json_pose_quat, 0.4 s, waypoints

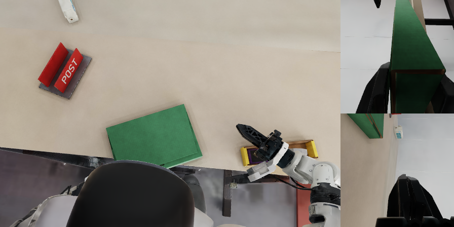R 255 -168 97, 47 87 -10, 6 9 99, 0. L 107 99 18, 63 -78 0, 0 0 -100, 35. Camera 83 -21 684, 29 6 -96, 19 -98 0
{"right": {"position": [0.255, -0.168, 0.097], "rotation": [0.161, 0.187, 0.719, 0.649], "gripper": 0.000}, "left": {"position": [0.107, 0.099, 0.018], "rotation": [0.236, -0.238, 0.668, -0.665], "gripper": 0.035}}

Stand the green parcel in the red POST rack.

{"right": {"position": [0.256, -0.169, 0.099], "rotation": [0.165, 0.186, 0.716, 0.652]}, "left": {"position": [0.152, 0.146, 0.101], "rotation": [0.224, -0.267, 0.651, -0.674], "gripper": 0.020}}
